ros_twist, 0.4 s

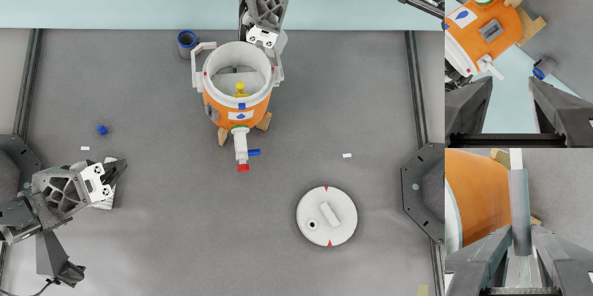R 253 -38 158, -30 37 -88, 95 4 -31, 13. L -10 155 224, 51 -62 -60, 3 71 -70, 28. Camera -145 -12 810, 28 1 -96, 2 -100 0

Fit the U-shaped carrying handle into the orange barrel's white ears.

right_twist: {linear: {x: -0.001, y: -0.001, z: -0.001}, angular: {x: 0.02, y: -0.01, z: -0.01}}
right_gripper: {position: 0.011}
left_twist: {linear: {x: 0.000, y: 0.000, z: 0.000}, angular: {x: 0.00, y: 0.00, z: 0.00}}
left_gripper: {position: 0.028}
